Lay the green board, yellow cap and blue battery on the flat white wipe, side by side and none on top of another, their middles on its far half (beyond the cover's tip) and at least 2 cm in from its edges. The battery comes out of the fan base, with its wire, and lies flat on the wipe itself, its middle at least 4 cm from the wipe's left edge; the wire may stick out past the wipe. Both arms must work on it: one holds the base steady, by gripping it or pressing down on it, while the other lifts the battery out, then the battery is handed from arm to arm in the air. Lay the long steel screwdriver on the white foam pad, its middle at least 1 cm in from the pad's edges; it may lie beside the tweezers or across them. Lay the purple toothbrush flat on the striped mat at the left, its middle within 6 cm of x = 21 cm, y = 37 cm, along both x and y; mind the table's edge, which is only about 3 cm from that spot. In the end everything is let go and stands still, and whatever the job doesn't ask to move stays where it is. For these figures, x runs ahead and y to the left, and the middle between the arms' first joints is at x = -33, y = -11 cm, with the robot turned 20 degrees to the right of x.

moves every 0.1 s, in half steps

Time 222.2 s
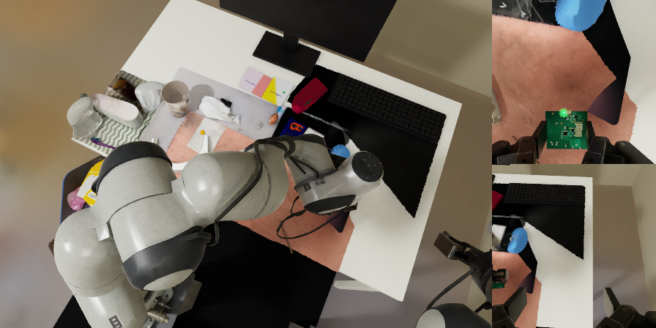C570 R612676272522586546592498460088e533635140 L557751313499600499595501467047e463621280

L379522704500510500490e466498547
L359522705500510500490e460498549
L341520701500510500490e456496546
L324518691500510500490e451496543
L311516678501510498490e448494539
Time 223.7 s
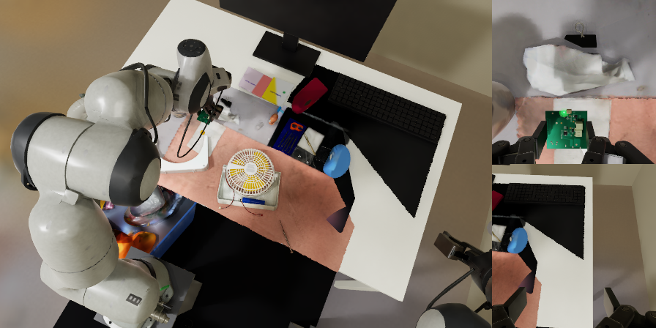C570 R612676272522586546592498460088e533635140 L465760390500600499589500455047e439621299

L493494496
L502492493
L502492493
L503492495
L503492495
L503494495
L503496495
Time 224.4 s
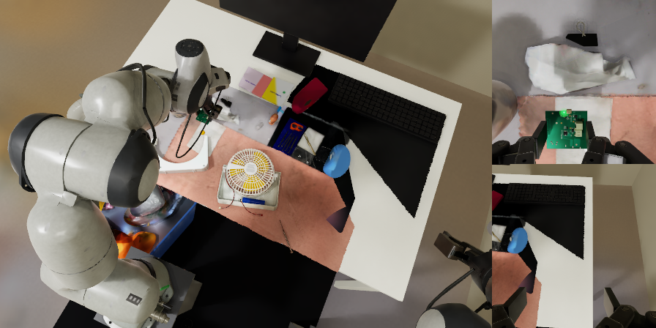C570 R612676272522586546592498460088e533635140 L465759390500600500589500454047e438620299

hold
hold
hold
L497502503
hold
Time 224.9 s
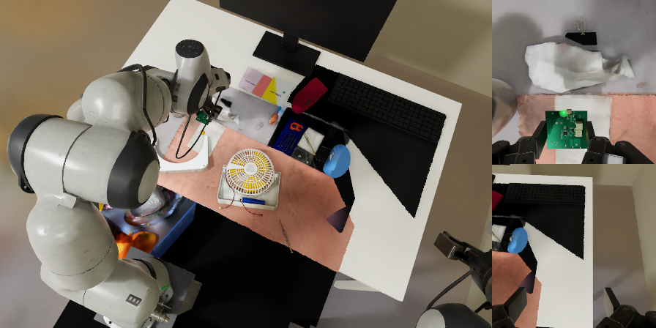C570 R612676272522586546592498460088e533635140 L465759389500600500589500454047e439620298

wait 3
R476518504496496501500 L502518501
R453536509492490500500 L502534501
R431552513488486501500 L502550501
R416564516488484503500 L503564503
R409570516487484505500 L503572505
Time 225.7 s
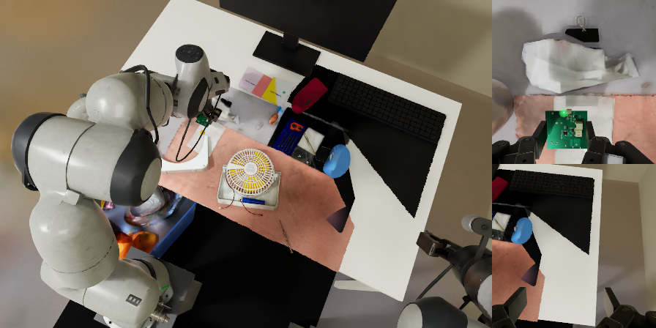C570 R606681274521588543594495465088e534635140 L464762389500600500589500454047e439621299

R411570514489484505500 L504572507
R412570511489486505500 L506562509
R412570511489486505500 L506552509
R415568513489486505500 L509542510
R415570513487486505500 L509530512
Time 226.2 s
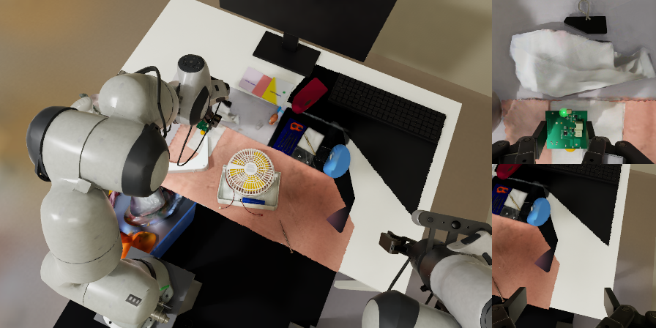C570 R590693276515591538597493478088e539635138 L463772388500600500589500454047e441625304

R417572516487486505500 L511522512
R420574517487488505500 L512516514
R421578521487488505500 L512514514
R421580523487488505500 L512514514
R423580523487488505500 L511514512
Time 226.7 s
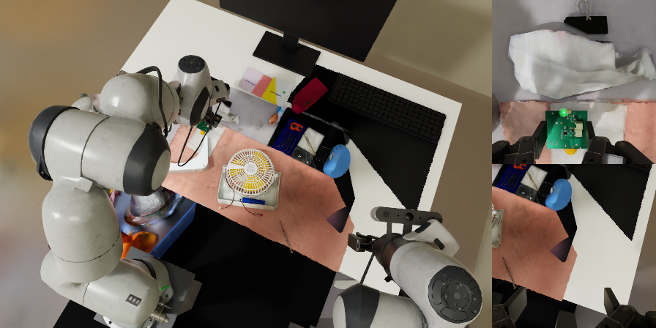C570 R576705279511594531599493488088e545630140 L464772389500600500589500454047e441625305

R423582521487486505500 L511514510
R423582521487486505500 L508512506
R424582518487488505500 L503508505
R424584518487488505500 L499502502500500500514
R424586518484488504500 L496498501500500500510
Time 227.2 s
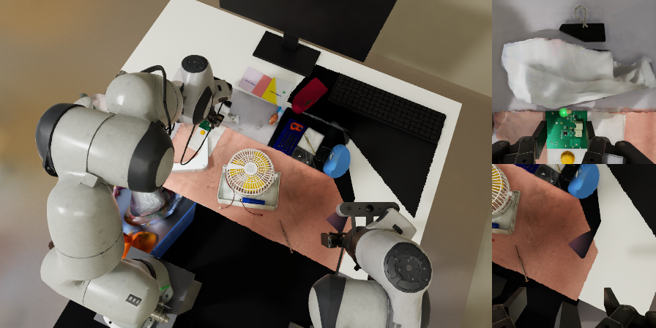C570 R563717282507597525600493499088e550621150 L465774390500600500589500454051e442627307

R426586518484488504500 L495498497500500500510
R426588518485488506500 L497480497
R426586518485488506500 L497464495
R427584520485488506500 L499448494
R425584522485488506500 L499428488
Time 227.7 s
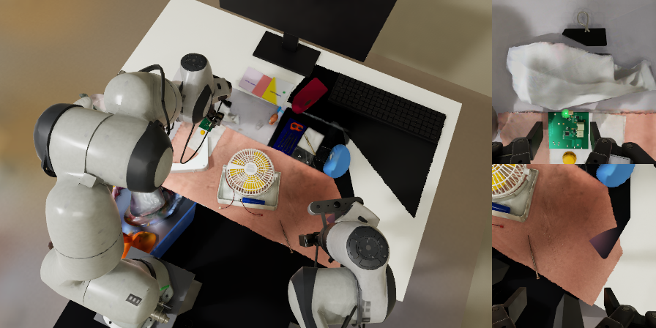C570 R552731283505598517599493510088e554612166 L465772391500600501589500454057e442626306

R425586522483488506500 L500412482
R427586522483488506500 L499406478
R427590522483488506500 L501406469
R429592521483488506500 L503410460
R435588520484490504500 L503420454
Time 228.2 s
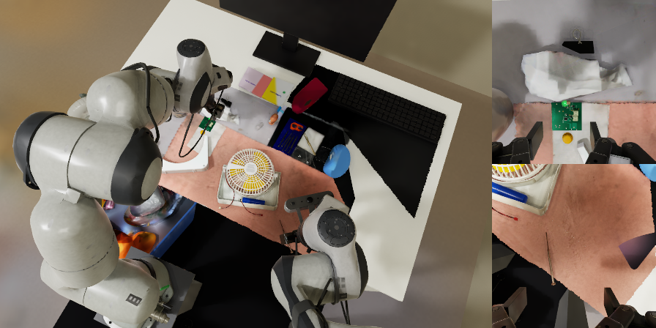C570 R541745286502600509598496520088e555607188 L467759391502600500589498454057e439621299

R450568516488492503500 L501438454
R463560515490494502500 L499448455
R472552513492494502500 L497456455
R478546512494494499500 L498460457499498506500
R480542511494496499500 L498462457499498506500
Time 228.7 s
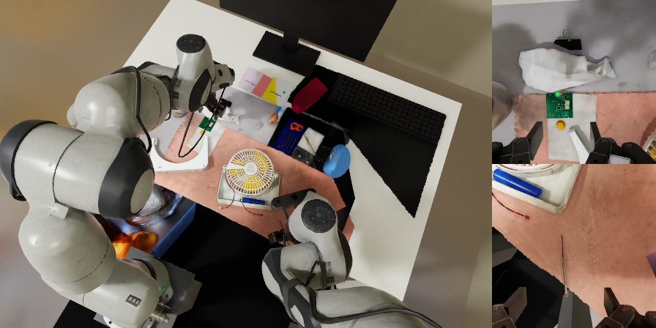C570 R534755287500600503596499526088e555606204 L469752388503600500588498453057e438617294

R482538511 L497466462499498506500
R486532510496498501500 L493468465499498506500
R490530509 L491470465499498506500
R492528508498498499500 L492472467499496506500
R494526508 L492472467500496508500
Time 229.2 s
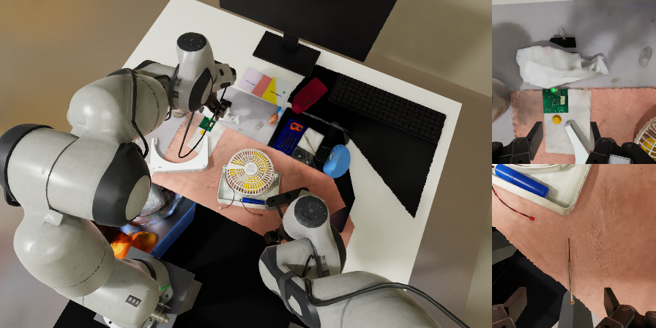C570 R531759288500600501596500529088e556607211 L470749386503600499588497452057e437616292

R494526508498500499500 L492472467502496508500
R496520507 L490476469502498508500
R498516507 L489480472501498506500
R501512506 L488482474501498506500
R503510505 L486484475499498506500
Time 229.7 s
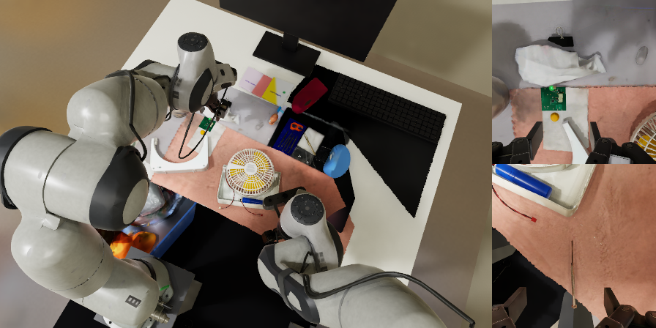C570 R530761288500600500596501529088e556608214 L471747385503600500588497453057e436615290

R503510505 L486484477499498506500
R503510503 L488486478501498506500
R503510503 L492488485
R500508502 L496494491
R500504502 L496498499
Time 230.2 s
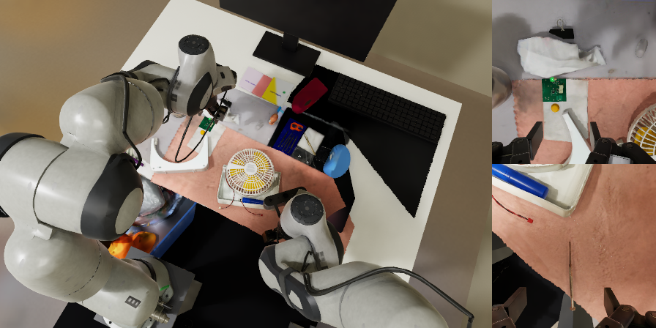C570 R531762289500600500596500528088e556608216 L470745381500600500588500453057e435613287

L497502503
L498504507
L499504506
L501504506
L503504505
L503504505
L501504506
L501504506
L501504506
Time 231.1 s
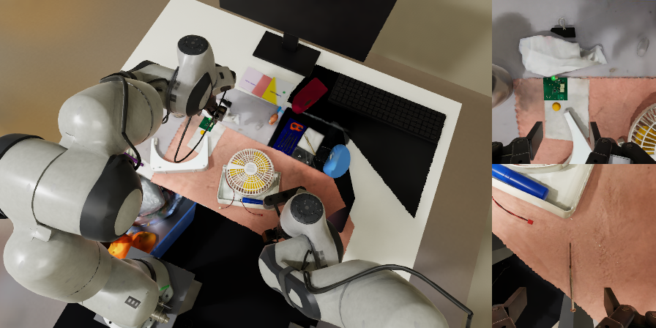C570 R530762289500600500596500528088e556609217 L469745381500600500589500453057e435613286

R505518497500498500460 L501504506
R507536496500496500460 L501504506
R509548496500498500460 L501504506
R510556491499498502460 L501502506
R510550491499500502465 L501502506
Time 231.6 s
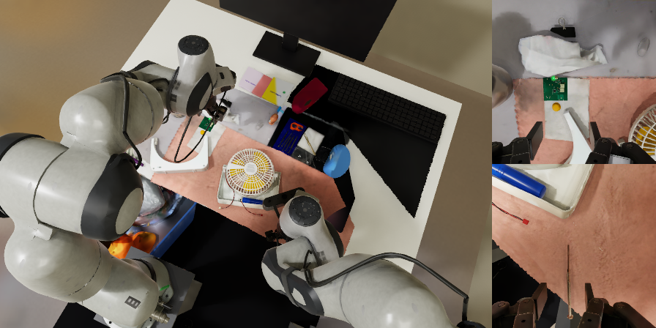C570 R531767289501600501595499530041e557610221 L469745381500600500589500453057e435613287

R508544492499500502473 L501500506
R506536492498500500486
R503528495
R501522498
R500520500
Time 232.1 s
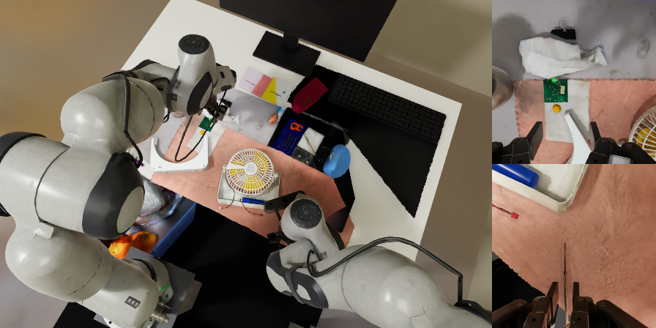C570 R532772288500600500595500531020e558612227 L469745382500600500589500453057e436613287

R500518500
R498518500
R496516501
R496516501
R494516501
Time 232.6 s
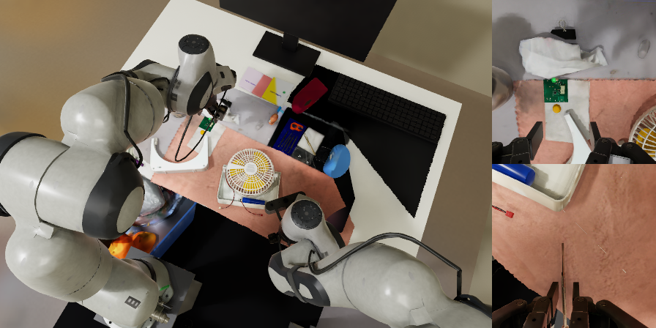C570 R533773288500600500595500531020e559613229 L469745382500600500589500453057e436613287

R494516501
R494514501
R494512501
R496510501
R496508501
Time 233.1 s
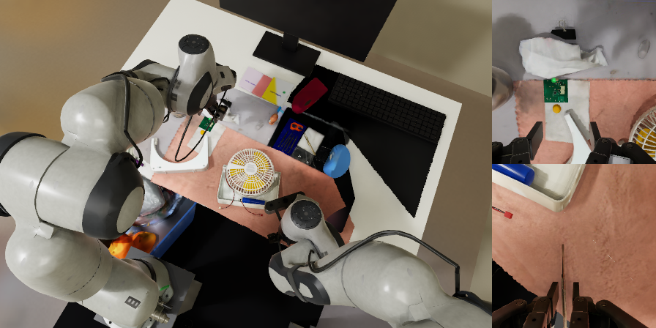C570 R532774289500600500595500531020e559613230 L469745382500600500589500453057e436613287

R496508499
R496508499
R498508499
R498508499
R498508499
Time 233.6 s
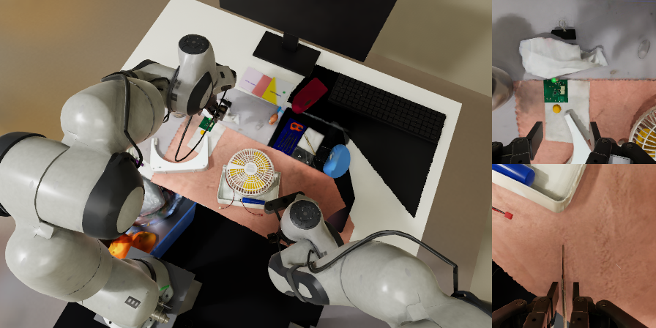C570 R532774289501600500595499531020e558613230 L469745382500600500589500453057e436613287

R498508499
R498508499
R498508499
R498508499
R498504499
R498498499
R498498499
R498498499
R498498499499500502480
R497498497499500502480
R497498497499500502481
R501500496
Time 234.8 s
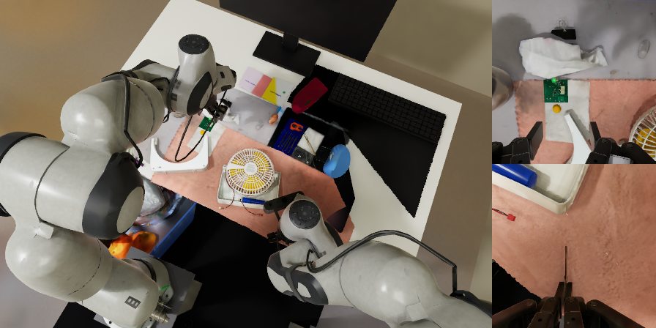C570 R531774289500600500595500530004e558613230 L469745382500600500589500453057e436613287

R503498497
R505498497
R505498497
R505498497
R503498497
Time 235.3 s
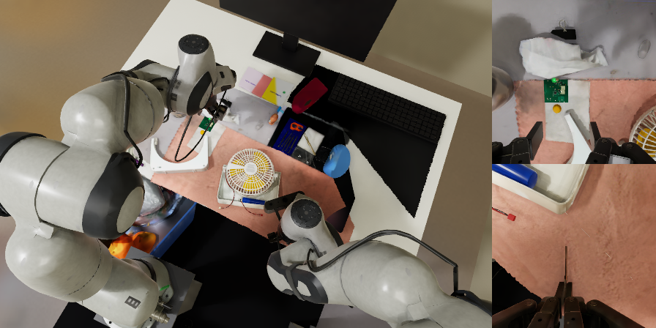C570 R532774289499600500595501531004e558613230 L469745382500600500588500453057e436613287

R503498497
R501462496
R501424496
R504386499
R510356506505500495497
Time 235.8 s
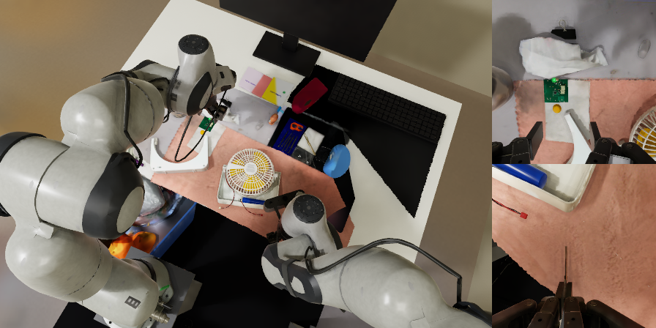C570 R530770288497600496595504530004e558612226 L469746382500600500588500453057e436613287

R516376506508500492497
R515412503508500492497
R514450499507500494497
R513478493505500497497
R510488491
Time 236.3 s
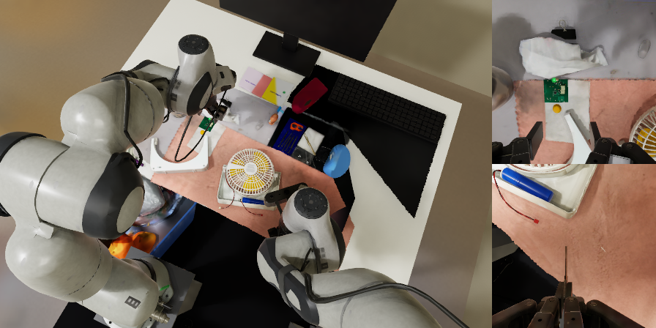C570 R531757289499600498595502531004e555607210 L469746382500600500588500453057e436613287

R509488494
R508486498
R506486501
R506488501
R502492500
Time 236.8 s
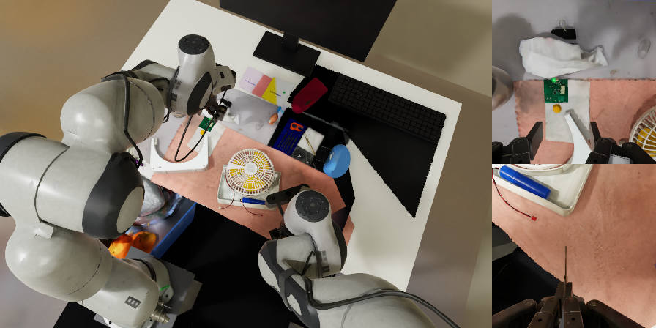C570 R532755289500600499595500530004e555607208 L469746382500600500588500453057e436613287

R500496500
hold
R496502501
R496504501
R497504503
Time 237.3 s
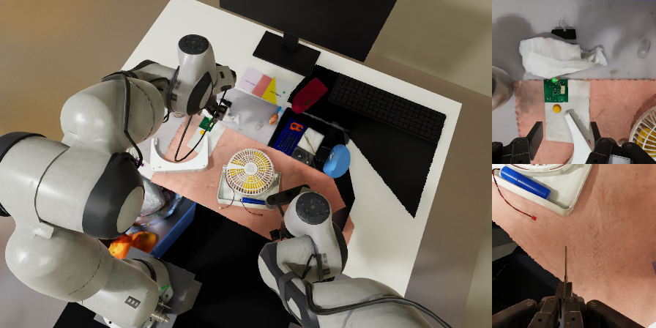C570 R532755288500600500595500531004e555607207 L469746382500600500588500453057e436613287

R497504503
R499504502
R498504500
R498504500
R498504500
R496502507e501502512
R490498525499500502497e504504526
R482492554497498505497e509506545
R474486589498496509497e513512571
R471484624497494511497e518520601
R475488650493492512497e523530628
R487496674490492511497e526542650
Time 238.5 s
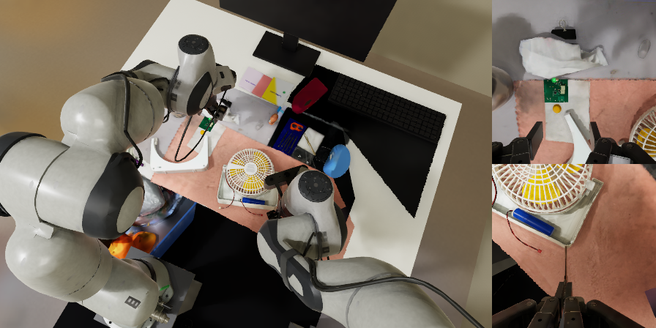C570 R528749304494600504595504532004e557608214 L469745382500600500588500453057e436613287

R506504692490492509497e530554666
R532514706491494506497e532568671
R558526712492494502497e534582673
R580536709494494499497e533594667
R594544699493494496497e533602659
